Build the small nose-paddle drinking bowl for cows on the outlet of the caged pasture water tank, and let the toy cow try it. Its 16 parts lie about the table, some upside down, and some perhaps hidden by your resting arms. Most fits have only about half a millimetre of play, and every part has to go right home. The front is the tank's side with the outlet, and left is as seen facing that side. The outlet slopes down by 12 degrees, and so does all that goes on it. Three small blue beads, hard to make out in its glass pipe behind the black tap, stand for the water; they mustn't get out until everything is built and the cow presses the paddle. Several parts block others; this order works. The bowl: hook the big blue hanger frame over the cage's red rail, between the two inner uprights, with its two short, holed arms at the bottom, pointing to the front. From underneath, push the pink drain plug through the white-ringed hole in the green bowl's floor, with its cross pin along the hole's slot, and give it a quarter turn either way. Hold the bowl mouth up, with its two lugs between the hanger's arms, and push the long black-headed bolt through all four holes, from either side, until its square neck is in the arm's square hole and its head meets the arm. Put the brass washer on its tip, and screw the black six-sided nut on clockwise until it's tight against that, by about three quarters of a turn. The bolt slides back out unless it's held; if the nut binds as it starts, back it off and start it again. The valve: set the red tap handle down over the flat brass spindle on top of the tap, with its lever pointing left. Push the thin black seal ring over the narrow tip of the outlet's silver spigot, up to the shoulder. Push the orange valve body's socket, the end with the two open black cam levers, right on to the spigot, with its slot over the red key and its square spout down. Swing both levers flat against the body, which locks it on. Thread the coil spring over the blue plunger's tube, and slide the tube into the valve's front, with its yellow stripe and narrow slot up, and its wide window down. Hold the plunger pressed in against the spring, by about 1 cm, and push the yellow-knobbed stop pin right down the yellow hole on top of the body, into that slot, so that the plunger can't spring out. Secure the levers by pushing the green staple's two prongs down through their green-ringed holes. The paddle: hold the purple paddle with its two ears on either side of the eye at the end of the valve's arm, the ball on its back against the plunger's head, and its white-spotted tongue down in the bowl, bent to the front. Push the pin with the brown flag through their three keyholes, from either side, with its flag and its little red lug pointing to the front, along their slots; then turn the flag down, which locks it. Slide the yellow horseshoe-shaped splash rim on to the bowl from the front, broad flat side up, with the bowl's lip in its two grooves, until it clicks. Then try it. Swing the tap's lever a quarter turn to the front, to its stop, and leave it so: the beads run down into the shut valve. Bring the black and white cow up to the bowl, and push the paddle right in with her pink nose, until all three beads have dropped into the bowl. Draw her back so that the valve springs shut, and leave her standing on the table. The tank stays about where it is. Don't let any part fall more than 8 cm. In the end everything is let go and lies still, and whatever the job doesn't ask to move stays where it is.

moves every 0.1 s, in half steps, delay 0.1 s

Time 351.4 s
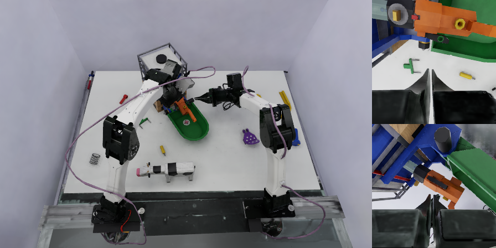C559 R520713416417546530512569429000 L489708401519592534564514424000

R500512502 L502506500
R500512500
R500512500
R500512500
R513500513493494508500
R524488525490488519500
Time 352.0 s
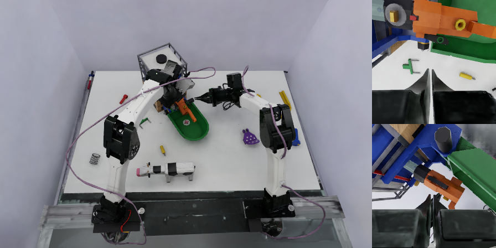C559 R520713416417546530512569429000 L489709401519593533564514424000

R515488538491480525500
R503496534491476525500
R486502520493474522500
R471506500493476516500
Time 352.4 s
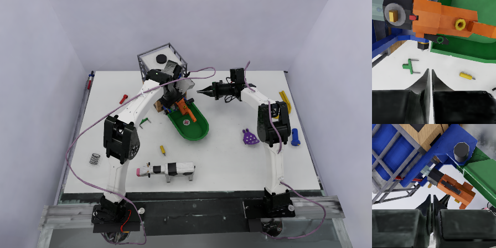C559 R522712427411537525509570429000 L489709401519593533564514424000

R470506486492480512500
R470502484496484509500
R472500486495486507500
R468504485495488505500
